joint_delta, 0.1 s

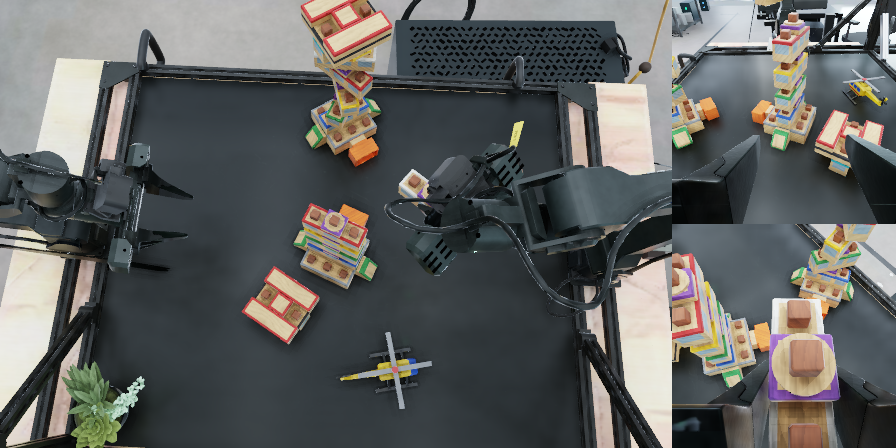R joints 12 79 80 -64 31 41, 25 -136 255, 42 49 -76, 79 -62 4, 31. L joints 0 14 22 -27 0 0, -1 234 201, -1 -94 -33, -100 1 1, 56. Camera -223 -13 959, 28 2 -96, 5 -100 0

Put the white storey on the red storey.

R498516515512494486469 L500500500500500500501
